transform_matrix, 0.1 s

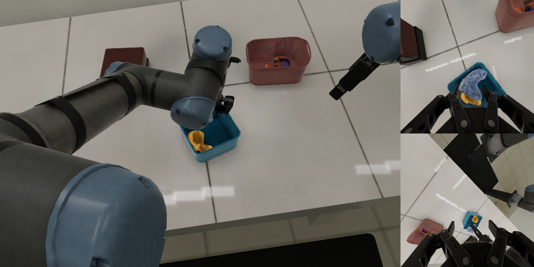R 430 -251 301, -9 42 -90, -72 60 35, 87. L 517 43 102, 15 11 -98, -18 -97 -13, 64. Camera -1 3 866, 51 6 -86, 1 -100 -6
right matrix: -0.683 -0.725 -0.088 0.430 -0.686 0.596 0.417 -0.251 -0.249 0.345 -0.905 0.301; gripper: 0.087
left matrix: 0.972 -0.180 0.151 0.517 -0.197 -0.975 0.105 0.043 0.128 -0.132 -0.983 0.102; gripper: 0.064

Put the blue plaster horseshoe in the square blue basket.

right matrix: -0.684 -0.725 -0.089 0.430 -0.686 0.596 0.417 -0.251 -0.249 0.346 -0.905 0.301; gripper: 0.088
left matrix: 0.972 -0.181 0.149 0.516 -0.198 -0.975 0.104 0.044 0.127 -0.131 -0.983 0.080; gripper: 0.024
